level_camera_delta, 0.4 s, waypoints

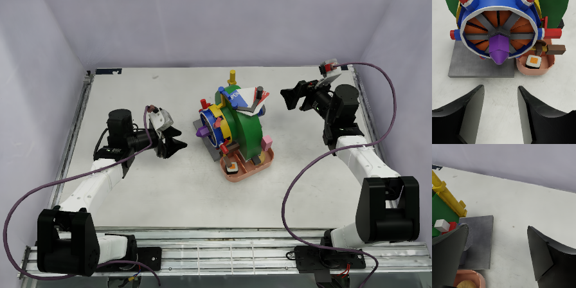R 227 722 621, -46 9 88, 88 20 44, 77. L -126 783 483, 86 27 43, 44 0 -90, 43. Camera 971, -2 86 51, 100 2 0

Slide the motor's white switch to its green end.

R491509475540486495503 L501500500500500499501
